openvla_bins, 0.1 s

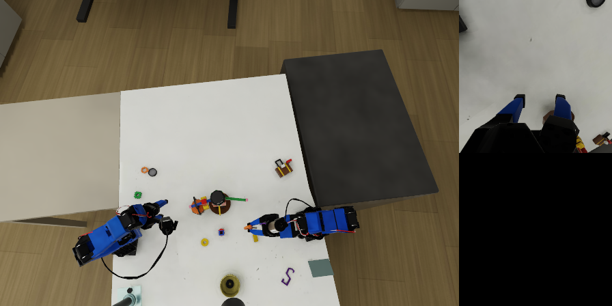R 71 243 763, -87 23 44, -6 -93 36, 9. L -221 189 799, 29 12 95, 31 -95 2, 41. Camera 894, -1 -33 -94

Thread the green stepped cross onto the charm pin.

128 128 128 128 128 128 0 126 125 129 126 126 114 93
